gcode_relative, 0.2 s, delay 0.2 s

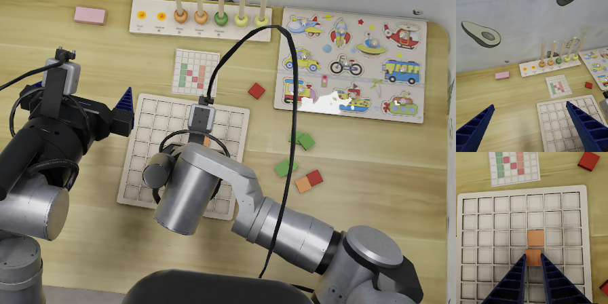R 392 56 24, 44 6 -89, -5 -99 -10, 24. L 441 212 235, 82 -13 -56, -16 -99 0, 103. Camera 135 -28 1126, 24 2 -97, 10 -99 0

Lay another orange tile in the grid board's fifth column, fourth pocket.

T1 G91 G1 X0.1 Y0.3 Z-1.5 A0.0 B0.0 C0.0 S13.2
